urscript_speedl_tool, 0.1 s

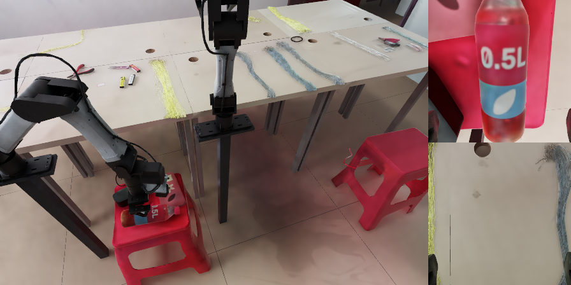R -4 293 913, -11 88 46, 96 -2 28, 98. L -269 775 435, 0 100 0, 21 0 -98, 98. Camera 597, -1 73 68, 100 2 0

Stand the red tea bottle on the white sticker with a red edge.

speedl(in_tool([0.000, 0.000, 0.000, 0.00, 0.00, 0.00]), a=5) # right
rq_move(0) # right
speedl(in_tool([-0.002, 0.008, 0.117, 0.00, 0.00, 0.00]), a=5) # left
rq_move(0) # left
